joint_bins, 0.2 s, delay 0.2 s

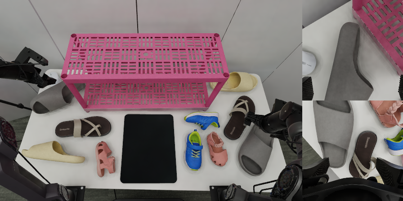R joints -29 85 -52 1 52 -2, 252 -443 153, 16 -8 -98, 46 89 0, 100. L joints 26 112 -98 -31 67 70, 446 416 228, 44 -30 -85, -56 -83 0, 81. Camera 2 -3 866, 46 -1 -89, 0 -100 1

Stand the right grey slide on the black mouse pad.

123 145 113 128 135 126 255 126 140 121 127 127 131 208
